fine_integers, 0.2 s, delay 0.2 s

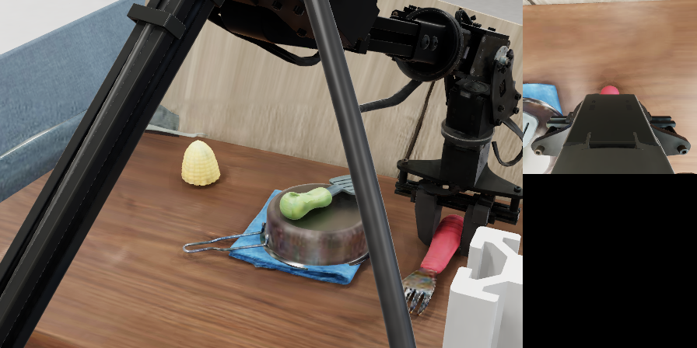R 433 -128 17, 7 4 -100, -4 -100 -4, 23. Camera -159 -219 377, 81 36 -47, 41 -91 0
43266,-12782,1650,-31008,668,-1124,2274

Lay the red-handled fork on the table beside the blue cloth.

43301,-12716,1644,-30958,672,-1169,3366
